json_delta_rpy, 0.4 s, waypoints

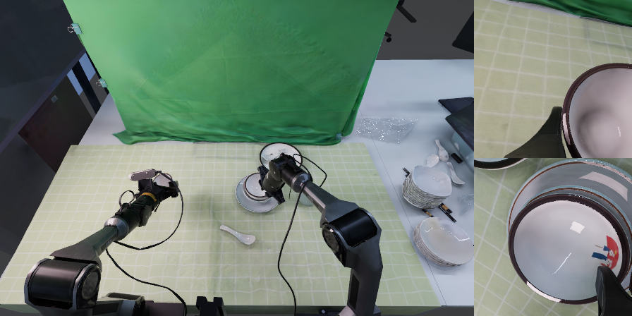R 391 -81 93, 22 13 -97, -81 -52 -26, 19. L 372 277 129, 80 -6 -60, 8 -97 21, 74. Camera -104 -9 875, 63 4 -77, 6 -100 -1

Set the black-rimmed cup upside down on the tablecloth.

{"right": {"position": {"x": -8.9, "y": 35.2, "z": 40.9}, "rotation": {"roll": 9.4, "pitch": 3.7, "yaw": 1.5}, "grip": 0.76}, "left": {"position": {"x": 2.0, "y": -15.6, "z": 26.5}, "rotation": {"roll": -11.3, "pitch": -8.0, "yaw": 3.8}, "grip": 0.33}}
